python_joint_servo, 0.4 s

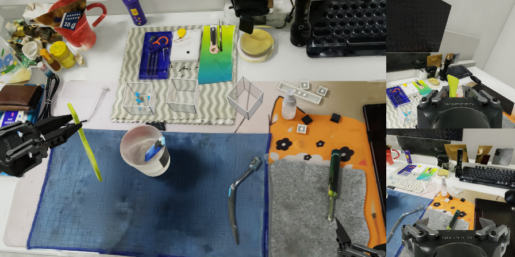R joints -122 72 72 134 20 -31 -39, 297 -344 172, 78 23 -59, 28 -96 0, 102. L joints 96 9 -16 -128 -86 -18 10, 398 112 279, 58 -77 -26, -71 -64 31, 27. Camera 148 -198 855, 38 18 -91, 7 -98 -17
right.servo_j([-2.121, 1.251, 1.250, 2.336, 0.355, -0.544, -0.673])
right.gripper.move(0.102)
left.servo_j([1.667, 0.158, -0.287, -2.238, -1.508, -0.322, 0.176])
left.gripper.move(0.027)

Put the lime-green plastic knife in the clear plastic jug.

left.servo_j([1.555, -0.405, -0.239, -2.045, -1.067, -0.309, 0.386])
left.gripper.move(0.000)
